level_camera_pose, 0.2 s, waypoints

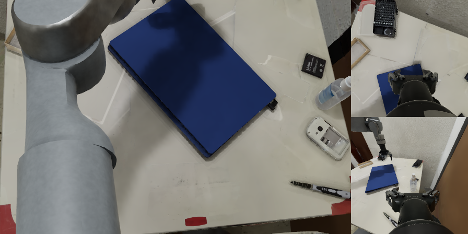R 509 699 237, -30 58 76, 93 2 36, 102. L 109 793 553, -4 100 7, 89 0 47, 94. Camera 858, 14 94 31, 99 -15 0
R627675309470558576593502536102 L527698388496600507589500547094

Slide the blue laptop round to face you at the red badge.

L527699390496600507588500547092
